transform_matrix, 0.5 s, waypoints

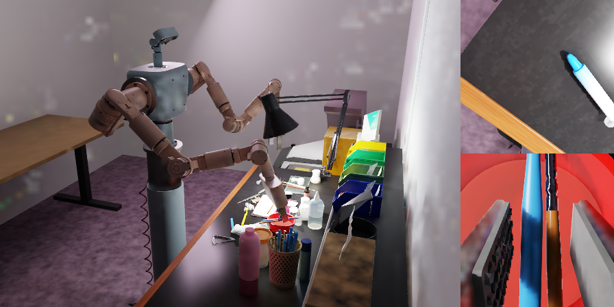R 628 -186 61, 29 19 -94, 56 -83 1, 25. L 435 422 144, 3 2 -100, 67 -74 1, 82. Camera 941 -1678 880, -32 88 -34, 94 34 0
right matrix: 0.775 0.562 0.289 0.628 0.530 -0.827 0.188 -0.186 0.344 0.008 -0.939 0.061; gripper: 0.025
left matrix: 0.744 0.667 0.035 0.435 0.667 -0.745 0.021 0.422 0.040 0.008 -0.999 0.144; gripper: 0.082

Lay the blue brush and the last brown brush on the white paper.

right matrix: 0.768 0.575 0.283 0.627 0.541 -0.818 0.194 -0.186 0.343 0.004 -0.939 0.061; gripper: 0.016
left matrix: 0.744 0.667 0.033 0.435 0.667 -0.745 0.020 0.422 0.038 0.007 -0.999 0.144
